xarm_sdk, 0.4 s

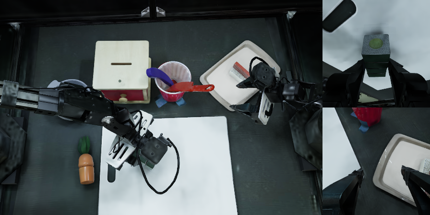R 108 -222 76, 31 72 -62, 91 -41 -3, 55. L -38 43 56, -25 -30 -92, 82 -58 -3, 35. Camera -215 -2 866, 35 -1 -94, -4 -100 0
right.set_servo_cartesian([108.4, -221.9, 76.2, -177.5, -51.8, 63.8])
right.set_gripper_position(773)
left.set_servo_cartesian([-38.3, 43.3, 55.8, -178.1, 22.7, 55.6])
left.set_gripper_position(491)

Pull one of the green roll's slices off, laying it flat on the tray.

right.set_servo_cartesian([61.0, -199.7, 65.0, -174.7, -59.2, 71.7])
right.set_gripper_position(786)
left.set_servo_cartesian([-27.8, -5.5, 62.6, -181.2, 24.7, 68.5])
left.set_gripper_position(354)
